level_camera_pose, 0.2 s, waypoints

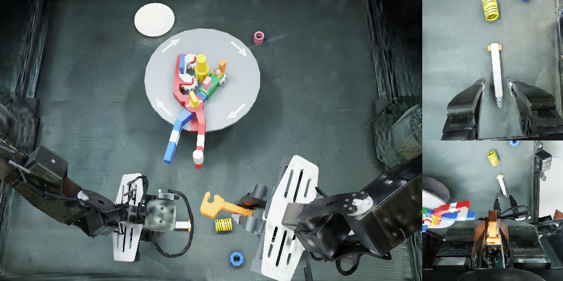R 40 536 75, -47 87 17, -33 0 -94, 10. L -103 742 83, 49 87 0, -4 2 -100, 30. Camera 776, 0 95 33, 100 0 0
R510634269453587517467500406010 L474686271549587500496502400030

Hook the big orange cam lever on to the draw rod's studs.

R510634269454587517467501406000 L478691270549587500498501400030
